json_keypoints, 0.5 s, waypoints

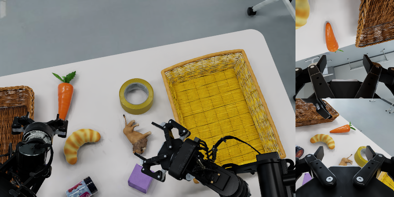R 379 -54 206, 69 60 -39, 71 -65 27, 86. L 530 216 127, 75 2 -67, 18 96 23, 80. Camera 66 -1 1107, 42 -8 -90, -19 -98 0
{"right": {"points": [295.5, -126.2, 252.9, 340.9, -19.5, 191.5, 416.6, -88.3, 219.7]}, "left": {"points": [440.5, 214.1, 206.7, 538.9, 263.8, 138.0, 521.0, 168.5, 115.5]}}

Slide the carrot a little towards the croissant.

{"right": {"points": [295.3, -126.0, 253.1, 340.1, -18.8, 191.6, 416.8, -88.4, 220.0]}, "left": {"points": [431.4, 223.3, 213.3, 529.1, 273.6, 143.9, 511.8, 177.5, 122.0]}}
